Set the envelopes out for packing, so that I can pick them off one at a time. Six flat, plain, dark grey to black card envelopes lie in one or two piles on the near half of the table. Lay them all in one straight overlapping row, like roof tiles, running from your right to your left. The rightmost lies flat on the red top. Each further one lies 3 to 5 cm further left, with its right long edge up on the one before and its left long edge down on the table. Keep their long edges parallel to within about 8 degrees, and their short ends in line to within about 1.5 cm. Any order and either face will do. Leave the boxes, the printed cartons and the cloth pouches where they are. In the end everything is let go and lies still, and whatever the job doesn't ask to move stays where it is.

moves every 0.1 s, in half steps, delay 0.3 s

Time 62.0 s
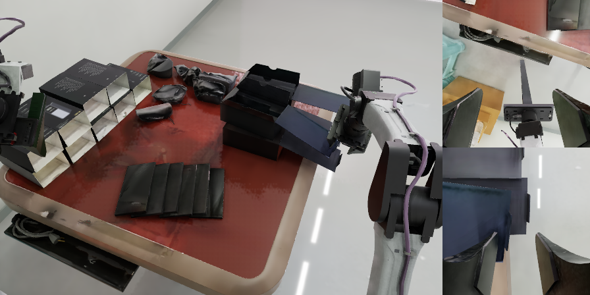C545 R580669419512584554589515457046 L400621369504588548600500491086

R496500498
hold
hold
hold
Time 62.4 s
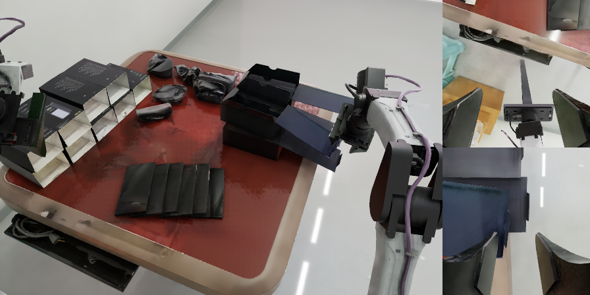C545 R580668419510584554589517457046 L400621369504588548600500491086

hold
R504498502
R506498502
R512498501500502498500
R516500499
R524500501
R528502506
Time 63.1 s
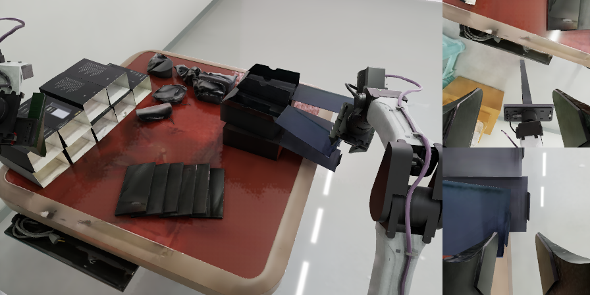C545 R580668419509584554589518457046 L400621369504588548600500491086

R529502512500496498500
R525506514500490498500
R525508514498488498500
R525508516498486498500
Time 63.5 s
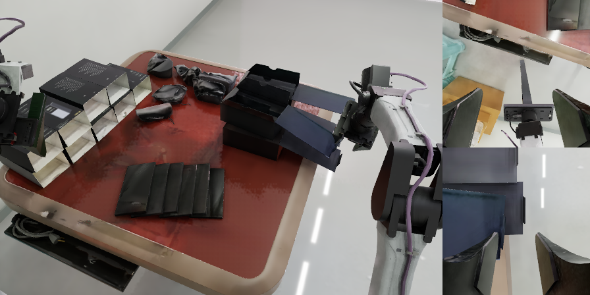C545 R583666420510583555588518456046 L400621369504588548600500491086

R525510516498486496500
R523510513498486498500
R521510511498486498500
R521510511498486498500
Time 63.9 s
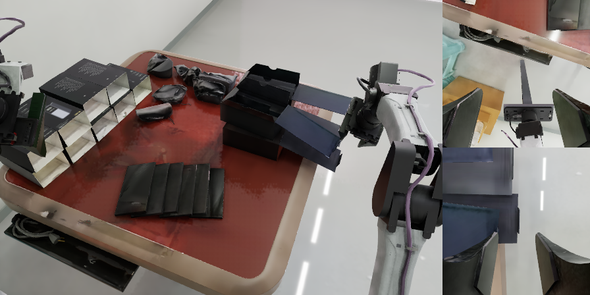C545 R588666423509582556589518459046 L400621369504588548600500491086

R520510507498488498500
R516510507498490498500
R512512503498492498500
R508510502498492500500
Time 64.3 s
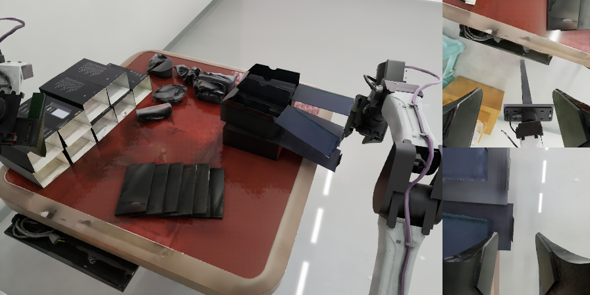C545 R591666426507582557591518464046 L400621369504588548600500491086

R504510498498494500500
R504510500
R502510498
R502510498
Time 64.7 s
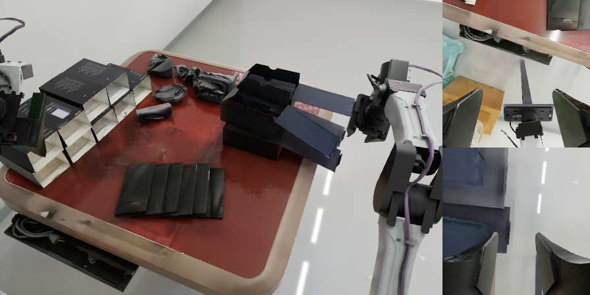C545 R593666427506582557592518466046 L400621369504588548600500491086

R502510498
R502510498
R502510498
R502508498
